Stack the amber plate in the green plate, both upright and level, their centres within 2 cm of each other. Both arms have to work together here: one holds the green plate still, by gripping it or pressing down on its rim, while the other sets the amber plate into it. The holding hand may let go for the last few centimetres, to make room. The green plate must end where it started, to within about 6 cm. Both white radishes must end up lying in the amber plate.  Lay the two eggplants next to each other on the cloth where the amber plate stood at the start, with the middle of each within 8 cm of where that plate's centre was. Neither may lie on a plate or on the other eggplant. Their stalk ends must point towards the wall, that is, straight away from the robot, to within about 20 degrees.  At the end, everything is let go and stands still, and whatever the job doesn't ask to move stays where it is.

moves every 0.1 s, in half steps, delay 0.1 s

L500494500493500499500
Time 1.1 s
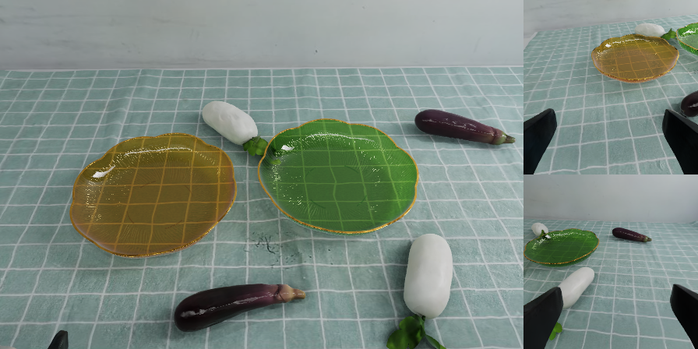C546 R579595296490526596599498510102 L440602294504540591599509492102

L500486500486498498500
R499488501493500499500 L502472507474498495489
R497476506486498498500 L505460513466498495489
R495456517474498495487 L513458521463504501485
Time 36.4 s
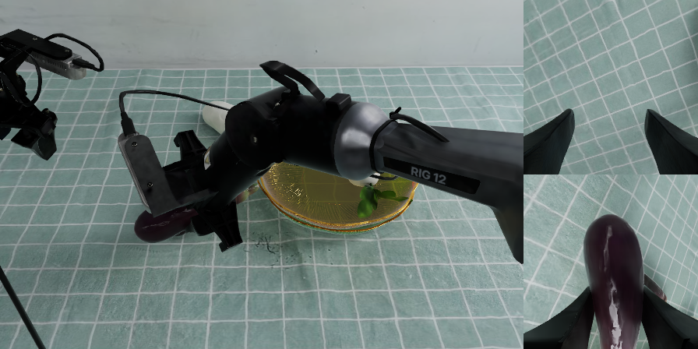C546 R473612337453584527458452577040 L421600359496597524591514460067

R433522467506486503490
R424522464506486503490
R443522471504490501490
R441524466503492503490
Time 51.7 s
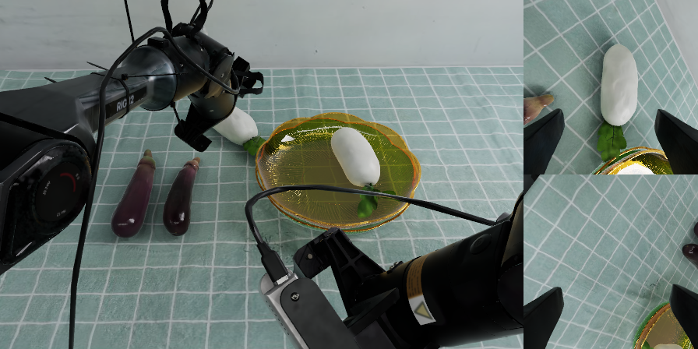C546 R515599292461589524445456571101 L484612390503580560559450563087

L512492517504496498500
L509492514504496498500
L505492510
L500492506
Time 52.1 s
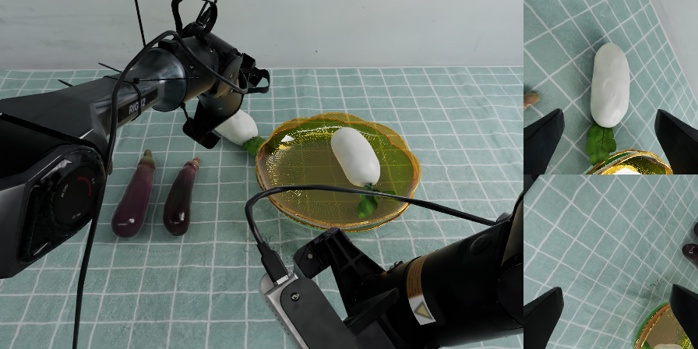C546 R515599292461589524445456571101 L487612392503579562557447564087

L497490506
L496490504
L496490504
L497490503
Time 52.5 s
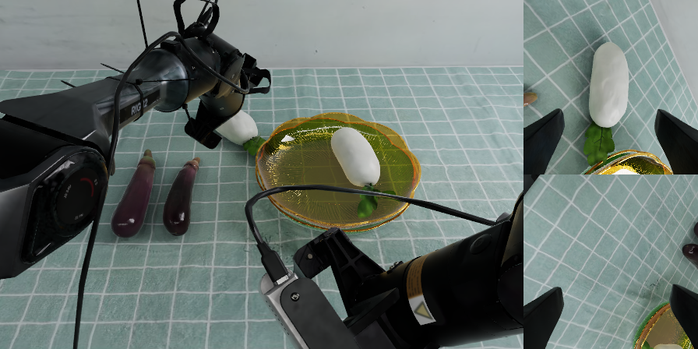C546 R515599292461589524445456571101 L487612392503578562556447564087

L497492503
L499494501
hold
hold
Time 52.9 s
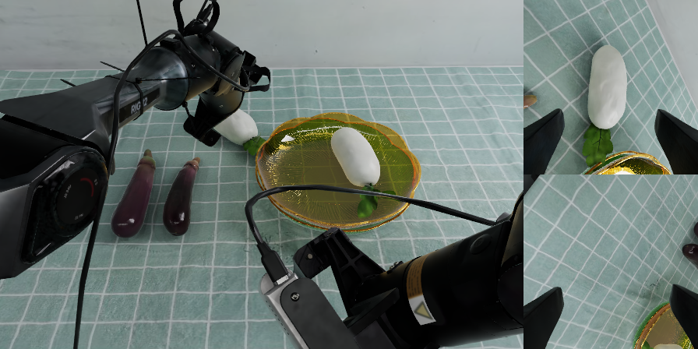C546 R515599292461589524445456571101 L486611393503578563556447563087

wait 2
L500510511
L501522523
L500542541500504500500
L499558554499508501500
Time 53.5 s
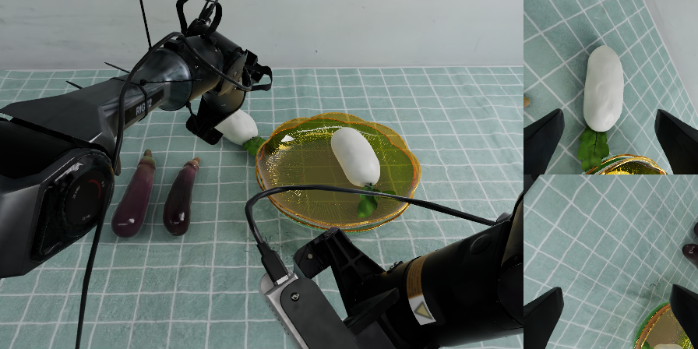C546 R515599292461589524445456571101 L487612395503577563556446563087

L497548541499508501500
L493542534
L495538531
L497530530
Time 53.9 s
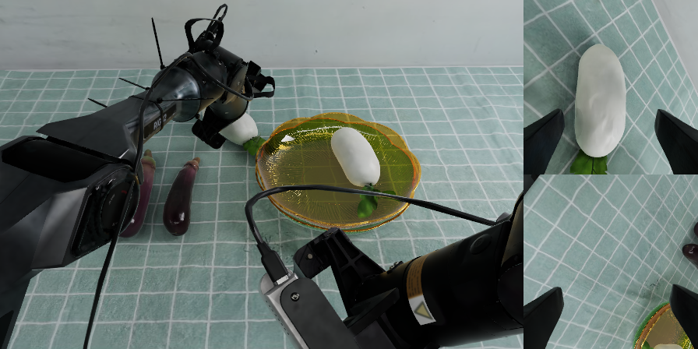C546 R515599292461589524445456571101 L488620402505578563559447561087

L495526520
L487522507499500499490
L484518499499500499490
L481516496499500499484
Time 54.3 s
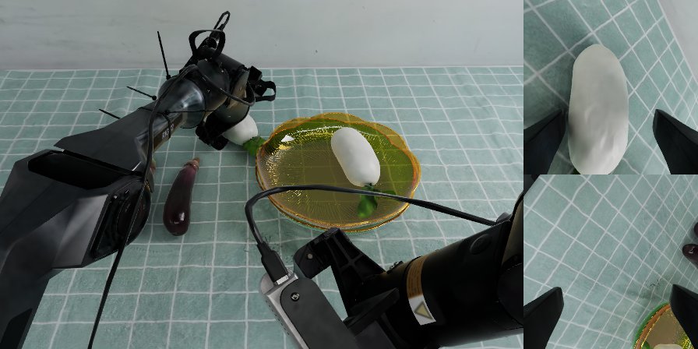C546 R515599292461589524445456571101 L488625404505578562559448561081

L484510496501500499489
L487502499503500497460
L489500500503498497460
L490498502501498499460
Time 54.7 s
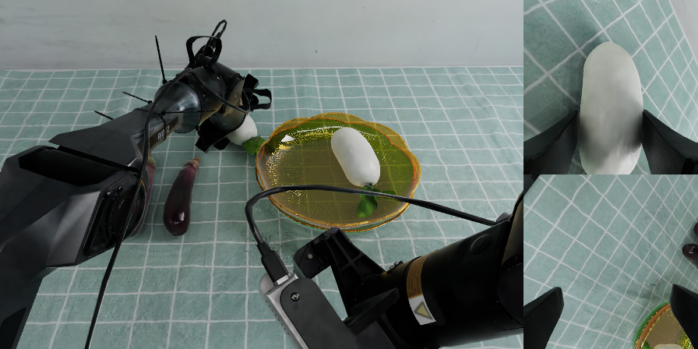C546 R515599292461589524445456571101 L487627403505578562560448561052

L489498503501498499460
L476490511501498499460
L464484518501498499460
L454452523501502501490
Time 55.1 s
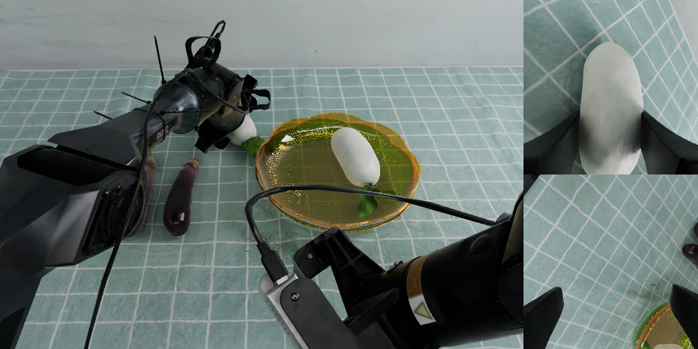C546 R515599292461589524445456571101 L486627403505578562559448561050

L453422524499506504490
L495412490495518509490
L538416454490528513490
L543450455492522512490
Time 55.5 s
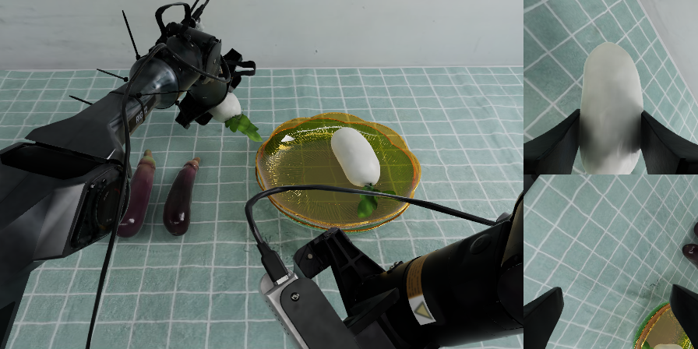C546 R515599292461589524445456571101 L481615404505580560565452559050

L535472472497514506490
L515490487499506501490
L501498496
L493496499
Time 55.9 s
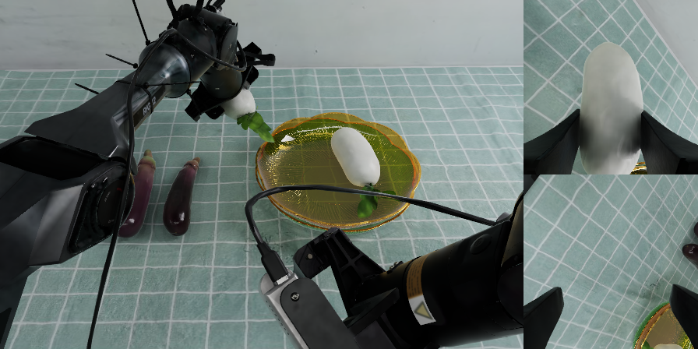C546 R515599292461589524445456571101 L487611401507581559570454555050

L494496500
L494496500
L496496502
L499496501
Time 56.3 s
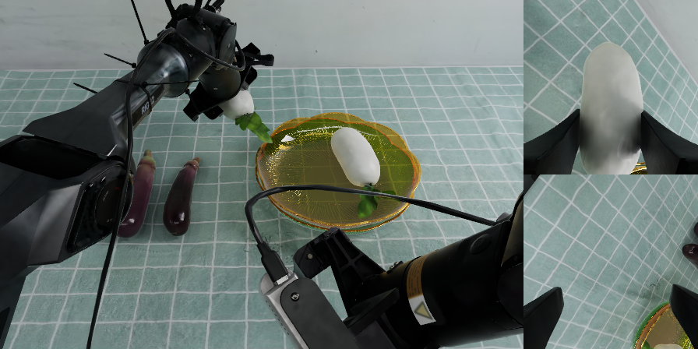C546 R515599292461589524445456571101 L487611400507581558570455555050

hold
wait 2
L514484488500504500490
L528470477499506501490
L547470459496514507490
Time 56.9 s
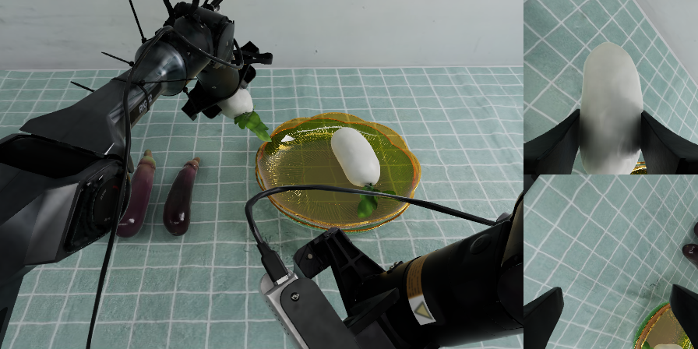C546 R515599292461589524445456571101 L486610400507581558570454554050

L563476444493520510490
L576486434490526513490
L576502431490528513490
L572516433490528513490
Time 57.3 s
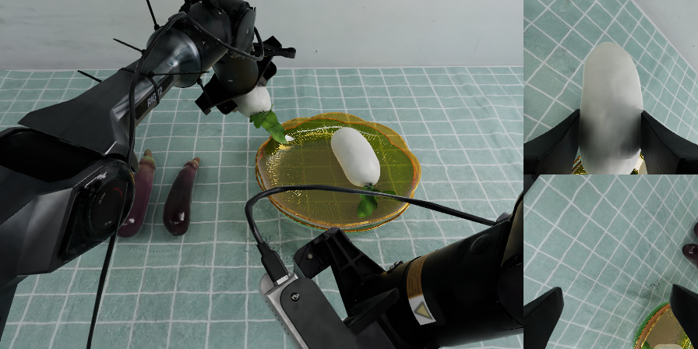C546 R515599292461589524445456571101 L496605392510582556578459548050

L569524436490528513490
L552520453493522510490
L554522455495522509490
L556528449495522509490
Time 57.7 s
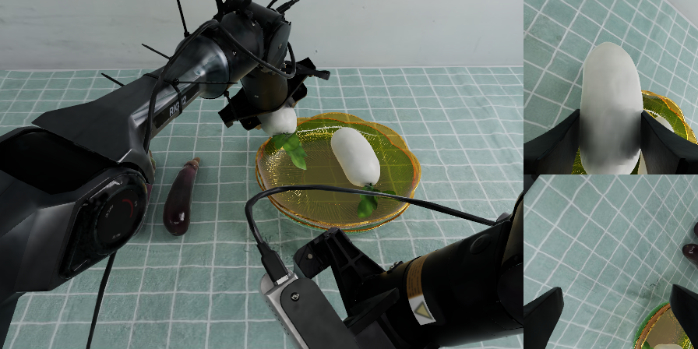C546 R515599292461589524445456571101 L505607383512586550586466537050

L563534444495526511490
L555526456496522507490
L548540463497518506490
L543556469499512504490
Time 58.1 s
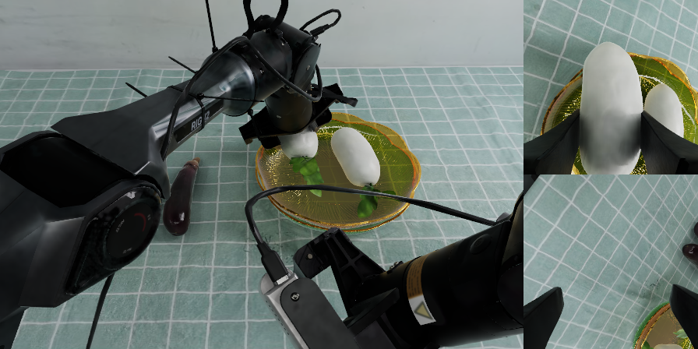C546 R515599292461589524445456571101 L515612374514588545592471526050

L532550478500508503490
L519544488
L513542495
L506534500
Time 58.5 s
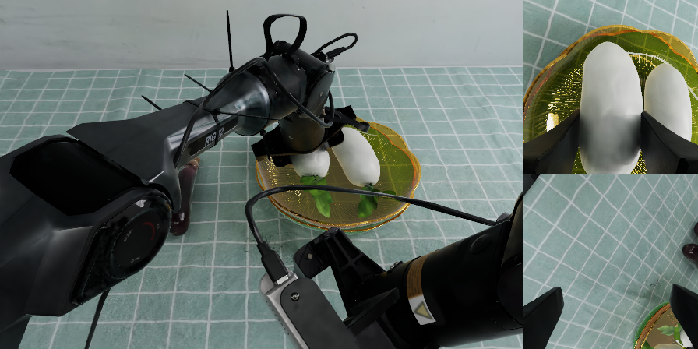C546 R515599292461589524445456571101 L518617372515588545593472523050

L504526498
L504518498499500501520
L504514498500500500520
L504514498499500501516
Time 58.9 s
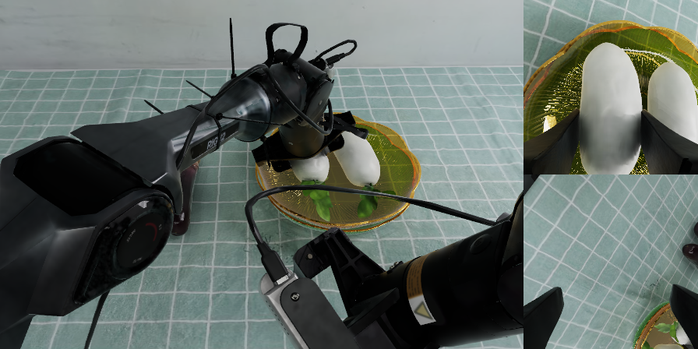C546 R515599292461589524445456571101 L518619372515588545593472523059

L504514498
L500498494
L496478493
L484440485
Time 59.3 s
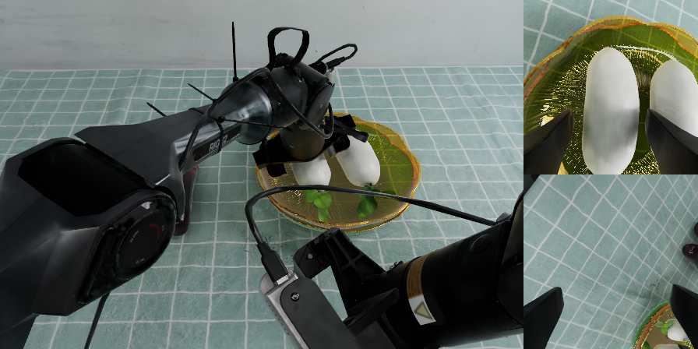C546 R515599292461589524445456571101 L518620372515588544593472523068

L475404480
L469380468501500501527
L466372457500500500527
L468386456499500501521
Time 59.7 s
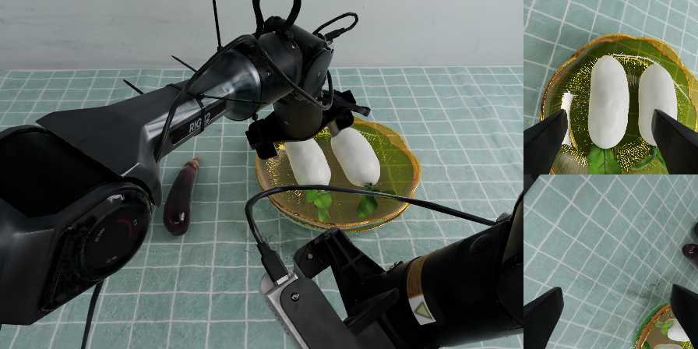C546 R515599292461589524445456571101 L515606369515588546593472523087

L470402456497502500509
L479442469
L488472483
L494490492
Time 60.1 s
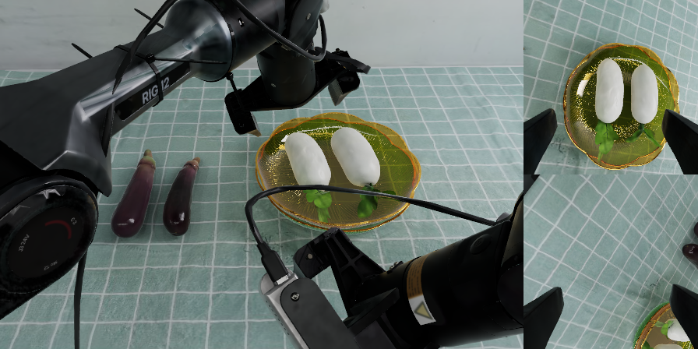C546 R515599292461589524445456571101 L512591364515587546593472522102

L496496496
L496496496
L496496496
L496494499
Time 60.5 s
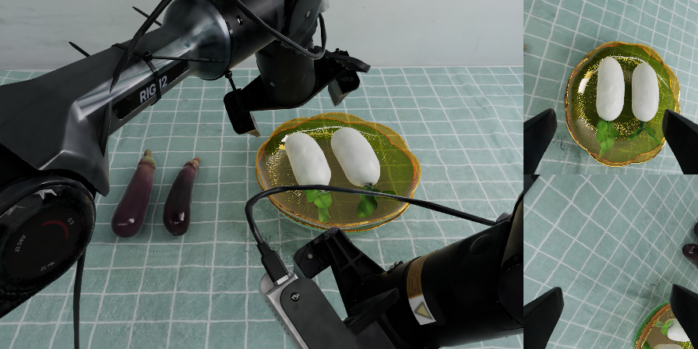C546 R515599292461589524445456571101 L512591363515588545593472522102

L496494499
L497494500
L499494501
hold
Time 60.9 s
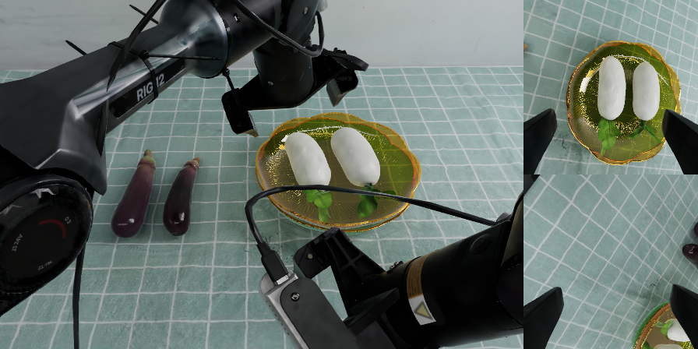C546 R515599292461589524445456571101 L511591363515588545593472523102

hold
hold
hold
hold
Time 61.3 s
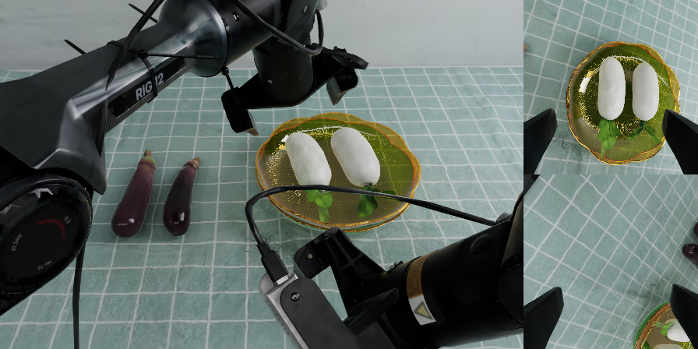C546 R515599292461589524445456571101 L511590363515588545593472523102

hold
hold
hold
hold
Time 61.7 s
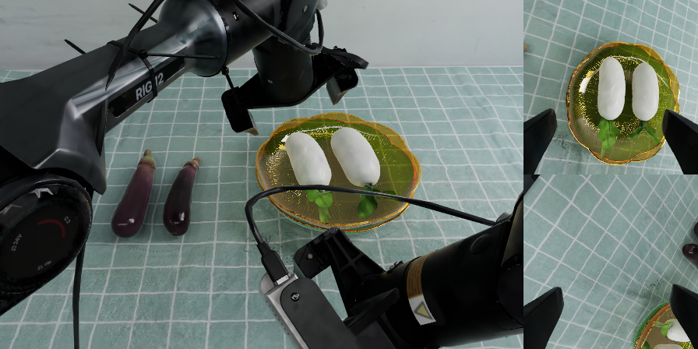C546 R515599292461589524445456571101 L511590363515588545593472523102

hold
hold
hold
hold
